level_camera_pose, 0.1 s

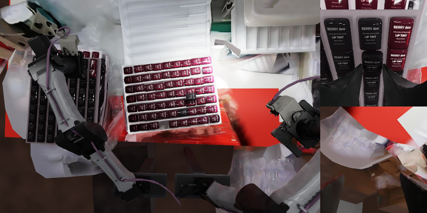R 393 658 -68, -1 100 -2, 69 2 73, 87. L -381 805 175, 3 95 30, 100 -2 -5, 30. Camera 939, -6 100 4, 100 6 0
R598664233499600498569502573087 L405701294503595530600498495030

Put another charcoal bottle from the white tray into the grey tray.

R598665233499600498569502573087 L405701294504595530600498495043
